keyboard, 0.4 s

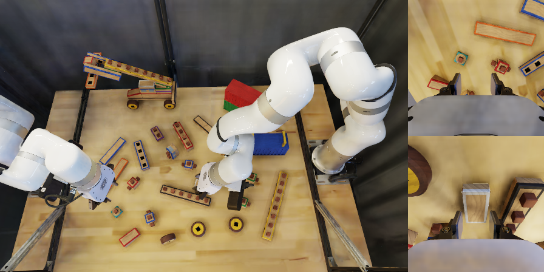R -40 964 276, -44 89 10, -22 0 -98, 40. L -322 838 214, 1 100 0, 27 0 96, 47. Camera 988, -2 90 44, 100 2 0

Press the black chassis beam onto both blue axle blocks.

R> d4 r11 w1 L> d98 f34 w9 z2
